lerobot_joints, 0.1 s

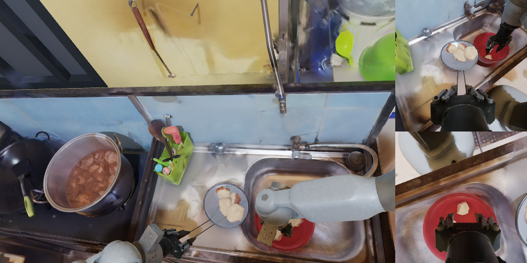R joints 5 55 -84 99 -13 -20 -58, 356 -127 88, 0 1 -100, 65 76 1, 57. L joints -29 -23 102 -122 -78 29 -7, 375 139 223, 29 -42 -86, -82 -58 0, 26. Camera 148 -70 1158, 54 10 -84, -18 -95 -24
{"right_j1.pos": 4.8, "right_j2.pos": 55.3, "right_j3.pos": -84.0, "right_j4.pos": 99.3, "right_j5.pos": -12.8, "right_j6.pos": -19.9, "right_j7.pos": -58.1, "right_grip.pos": 56, "left_j1.pos": -28.7, "left_j2.pos": -22.6, "left_j3.pos": 102.2, "left_j4.pos": -122.2, "left_j5.pos": -78.3, "left_j6.pos": 28.7, "left_j7.pos": -6.7, "left_grip.pos": 26}

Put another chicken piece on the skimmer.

{"right_j1.pos": 2.0, "right_j2.pos": 56.9, "right_j3.pos": -85.0, "right_j4.pos": 95.6, "right_j5.pos": -13.7, "right_j6.pos": -19.1, "right_j7.pos": -55.8, "right_grip.pos": 56, "left_j1.pos": -28.7, "left_j2.pos": -22.6, "left_j3.pos": 102.2, "left_j4.pos": -122.2, "left_j5.pos": -78.3, "left_j6.pos": 28.7, "left_j7.pos": -6.7, "left_grip.pos": 0}
